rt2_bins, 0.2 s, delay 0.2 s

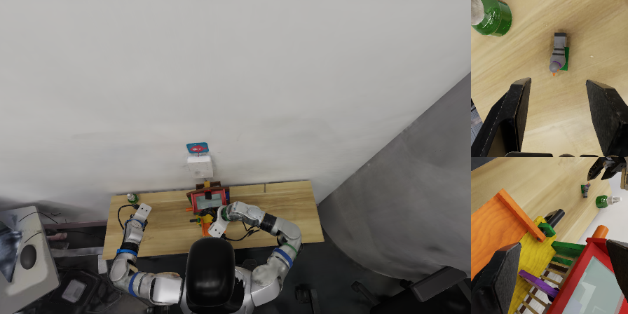R 237 53 202, -1 73 -69, 43 62 66, 64. L 269 358 64, 43 18 -89, -42 -83 -37, 41. Camera 30 -40 1205, 43 -2 -90, -1 -100 2

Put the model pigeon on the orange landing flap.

0 128 128 128 128 128 128 53 133 129 119 123 130 128 157
